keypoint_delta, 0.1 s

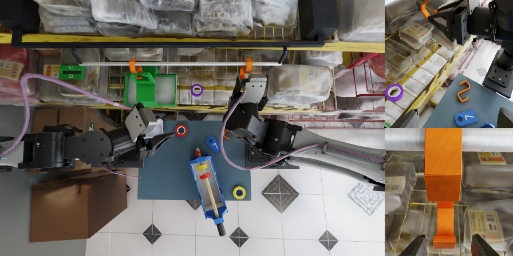R 149 565 217, 1 28 96, 100 -2 0, 32. L -77 480 69, 83 42 36, 47 -19 -86, 55. Camera 775, -2 99 13, 100 2 0

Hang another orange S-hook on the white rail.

R499498500495498500504499500 L500500500502499497498501504
